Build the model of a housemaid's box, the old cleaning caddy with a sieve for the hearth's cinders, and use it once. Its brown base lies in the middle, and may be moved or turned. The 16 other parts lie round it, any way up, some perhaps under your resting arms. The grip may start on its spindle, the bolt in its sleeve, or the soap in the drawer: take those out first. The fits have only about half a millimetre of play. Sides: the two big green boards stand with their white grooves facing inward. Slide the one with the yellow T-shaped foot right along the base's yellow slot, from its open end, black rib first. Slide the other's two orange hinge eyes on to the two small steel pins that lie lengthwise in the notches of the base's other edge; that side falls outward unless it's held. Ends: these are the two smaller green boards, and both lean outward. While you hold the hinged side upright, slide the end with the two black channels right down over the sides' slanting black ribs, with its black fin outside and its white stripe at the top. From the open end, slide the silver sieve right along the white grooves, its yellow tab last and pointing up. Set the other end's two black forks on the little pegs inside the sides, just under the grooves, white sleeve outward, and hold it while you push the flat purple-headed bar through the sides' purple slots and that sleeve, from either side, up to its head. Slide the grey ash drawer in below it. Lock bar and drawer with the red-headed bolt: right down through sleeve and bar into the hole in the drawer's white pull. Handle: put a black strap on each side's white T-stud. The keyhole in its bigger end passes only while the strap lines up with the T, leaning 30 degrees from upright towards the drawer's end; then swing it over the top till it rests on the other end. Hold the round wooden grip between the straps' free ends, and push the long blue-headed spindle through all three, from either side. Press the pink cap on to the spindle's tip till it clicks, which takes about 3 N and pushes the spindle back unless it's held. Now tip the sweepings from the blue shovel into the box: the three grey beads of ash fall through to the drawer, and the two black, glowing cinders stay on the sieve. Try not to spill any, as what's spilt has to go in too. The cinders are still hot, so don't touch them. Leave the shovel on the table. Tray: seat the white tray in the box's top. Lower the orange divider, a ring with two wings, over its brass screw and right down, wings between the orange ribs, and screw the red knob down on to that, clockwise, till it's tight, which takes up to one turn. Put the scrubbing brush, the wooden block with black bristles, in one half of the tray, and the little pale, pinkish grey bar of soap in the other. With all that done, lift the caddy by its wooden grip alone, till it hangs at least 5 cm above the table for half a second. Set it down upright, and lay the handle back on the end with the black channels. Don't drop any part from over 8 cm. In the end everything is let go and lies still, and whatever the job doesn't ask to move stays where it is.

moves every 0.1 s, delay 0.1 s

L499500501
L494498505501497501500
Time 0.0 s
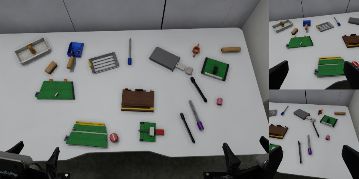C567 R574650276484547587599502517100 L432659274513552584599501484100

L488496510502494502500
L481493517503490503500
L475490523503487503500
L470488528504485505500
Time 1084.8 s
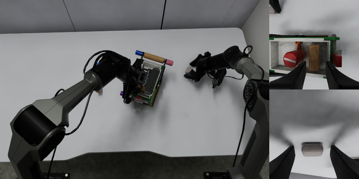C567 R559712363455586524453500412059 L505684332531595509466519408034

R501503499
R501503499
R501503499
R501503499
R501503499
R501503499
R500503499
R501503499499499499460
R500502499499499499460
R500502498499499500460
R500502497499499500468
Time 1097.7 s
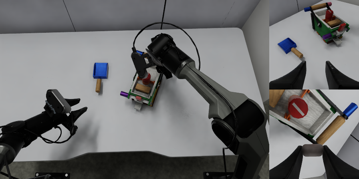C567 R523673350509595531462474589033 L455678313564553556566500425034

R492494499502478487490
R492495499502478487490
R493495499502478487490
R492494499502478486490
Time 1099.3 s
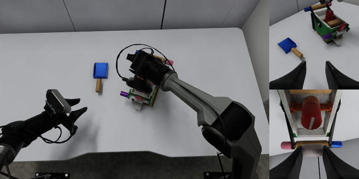C567 R514677351516587547406499534033 L455678313564553556566500425034

R503519506
R503519505
R504518504
R504517504
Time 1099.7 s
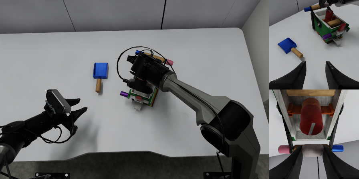C567 R514680352516587547406500533033 L455678313564553556566500425034

R504517504
R503516504
R503513504
R503510503
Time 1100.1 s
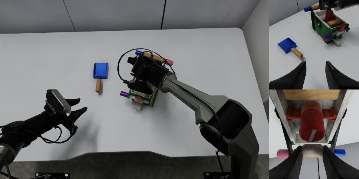C567 R514683352516587547406500533033 L455678313564553556566500425034

R503509503
R503508503
R503508503
R503508502
R503508502
R503508502
R503508502
R503508502
R503507502
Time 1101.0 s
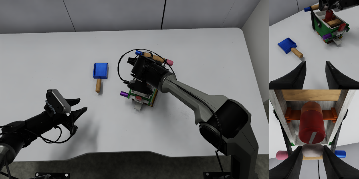C567 R514684353517587547406500533033 L455678313564553556566500425034

R502505502
R501502501
hold
hold
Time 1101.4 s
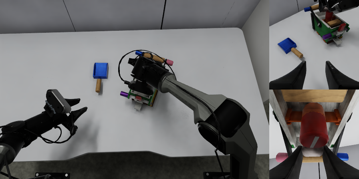C567 R515685353517586547406501533033 L455678313564553556566500425034

hold
R500504501
R500508501499500501490
R500511501
R500512500
R499509499
R499508500
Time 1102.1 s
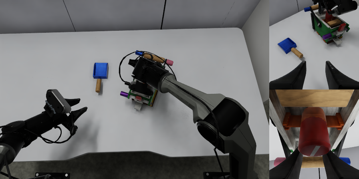C567 R515688353517587547406500533033 L455678313564553556566500425034

R499508500
R500507500
R500508500
R500508500
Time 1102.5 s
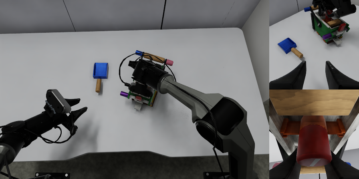C567 R515691353517587546406500534033 L455678313564553556566500425034

R500507500
R500505500
R500502501
hold
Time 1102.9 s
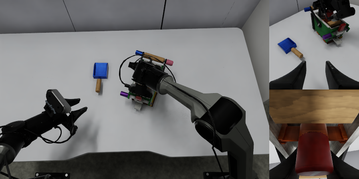C567 R515693353517587546406500533033 L455678313564553556566500425034

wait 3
R500500500500500500514
R500500500500500500512
R500499500500500500510
hold
